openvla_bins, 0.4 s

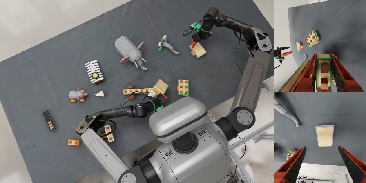R 369 -288 1244, 2 34 94, 87 -46 15, 83. L 149 45 1178, 58 -18 79, -51 68 53, 31. Camera 1281, 0 -21 -98

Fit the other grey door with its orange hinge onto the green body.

131 127 134 129 134 116 215 128 128 128 128 128 128 49
